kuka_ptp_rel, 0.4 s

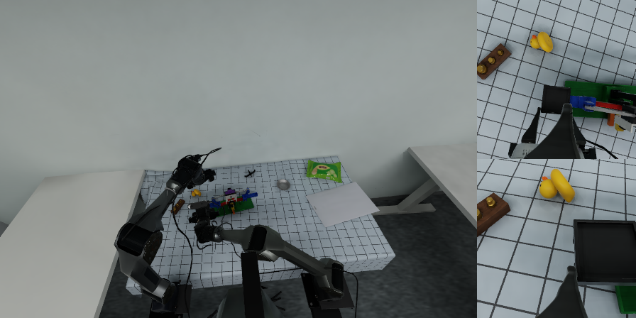R joints 69 149 -115 -60 48 95, 343 186 78, 74 12 -66, 18 -98 2, 56. L joints -23 97 -86 10 62 -43, 392 170 275, 40 -1 -92, 25 -96 12, 68. Camera -113 7 984, 66 -1 -75, -5 -100 -3

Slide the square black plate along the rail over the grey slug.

R: PTP_REL {A1 -0.46, A2 -1.32, A3 2.84, A4 -1.31, A5 -1.05, A6 1.59}
R: GRIP(15.4)
